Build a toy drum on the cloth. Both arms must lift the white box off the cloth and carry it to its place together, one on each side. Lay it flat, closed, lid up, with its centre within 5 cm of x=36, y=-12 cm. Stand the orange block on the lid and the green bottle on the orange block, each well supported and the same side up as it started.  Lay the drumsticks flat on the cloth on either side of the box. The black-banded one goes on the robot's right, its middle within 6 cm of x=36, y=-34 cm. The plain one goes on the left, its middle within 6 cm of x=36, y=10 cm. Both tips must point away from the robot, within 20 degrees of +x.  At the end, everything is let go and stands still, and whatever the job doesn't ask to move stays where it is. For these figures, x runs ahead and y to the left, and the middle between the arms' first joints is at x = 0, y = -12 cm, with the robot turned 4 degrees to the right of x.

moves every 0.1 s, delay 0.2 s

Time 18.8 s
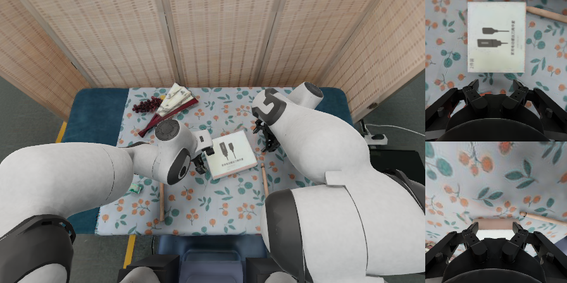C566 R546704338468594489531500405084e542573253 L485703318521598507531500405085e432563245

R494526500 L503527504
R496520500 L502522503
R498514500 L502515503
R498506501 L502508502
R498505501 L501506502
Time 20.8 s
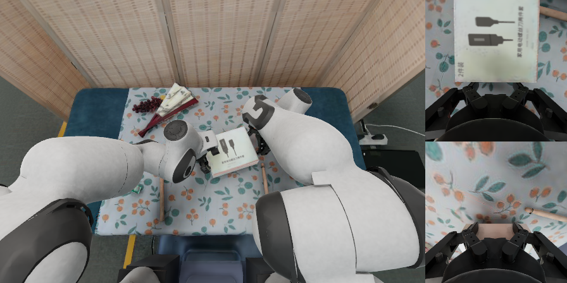C566 R539705336468594490531501405084e540573252 L489705320520598506531500405085e435565248

R494497496 L505497502
R494498497 L505499502
R494498497 L506499502
R494497497 L506499503
R494497497 L506499503
R494498497 L506499503
R494498497 L506499503
R494498497 L506499503
R494498497 L506499503
R494498497 L506499503
R494498497 L506499503
R494498497 L506499503
R494489497 L506490502
R493481496 L506482502501501499500
R488470484499503501500 L500471494501503499500
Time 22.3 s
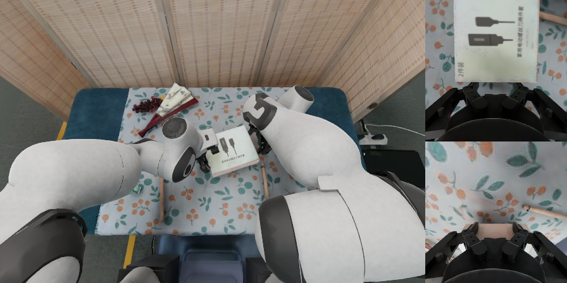C566 R539704336469594490531500405084e541570248 L489703320520598506531500405085e435562243

R483467472499505501500 L494467485500504499500
R476478455499506501500 L486478471500506499500
R472490447500508500500 L482490464501508499500
R471501441500509500500 L481499461501509498500
R470499443500509500500 L481499462501509498500
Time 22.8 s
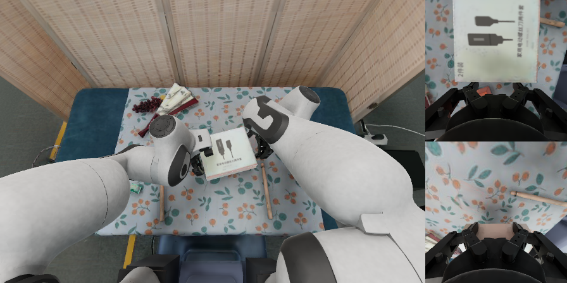C566 R533693321467594492522499402084e545560234 L481692310520598504522499403085e437555227

R470497446500509501500 L482497464500509499500
R471499446500509501500 L483499464500509499500
R474514455501507500500 L487514470500507499500
R477527464501506500500 L491528475500506499500
R485537483501503500500 L500539489500503499500
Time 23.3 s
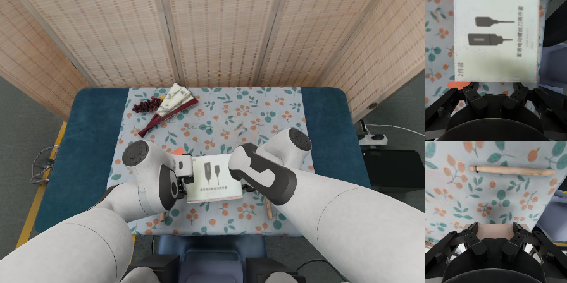C566 R522694296466594496508499400084e551553219 L469693292521598501508500400085e444552212

R490538496 L505540499
R493528505 L508531505
R492521503 L507523504
R492511502 L506513503
R493509501 L507510502
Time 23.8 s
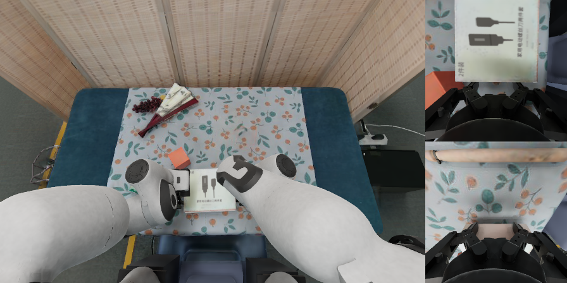C566 R519713289467594498504499400084e539558228 L466712287522598500504499400085e435556231

R493506501 L507508502
R492504500 L506506502
R498501500 L502503501
R504499501 L497501501
R511499501 L493501501
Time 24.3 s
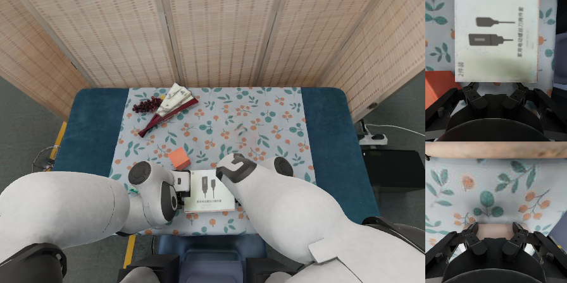C566 R519717289467594498504500400084e536561232 L466715287521598501505500400085e432558237

R517499501 L490501500
R511499499 L494501500
R503499498
R498499498 L502500501
hold
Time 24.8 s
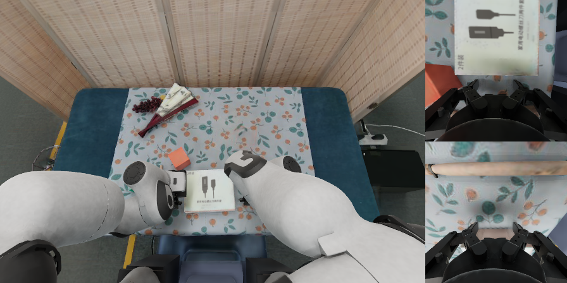C566 R524716290466594498504500400084e537561232 L463715287522598500504499400085e431558237

hold
hold
hold
hold
hold
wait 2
